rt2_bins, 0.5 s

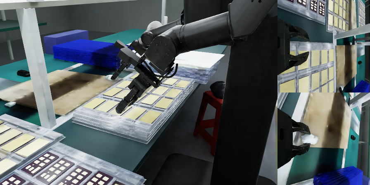R 528 -238 18, 63 16 -76, 25 -97 0, 41. L 184 264 101, 58 -2 -82, -4 -100 0, 54. Camera -225 979 516, 40 -83 -39, -90 -43 0

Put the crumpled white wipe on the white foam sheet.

0 129 128 129 128 126 128 154 128 128 128 128 128 128 107
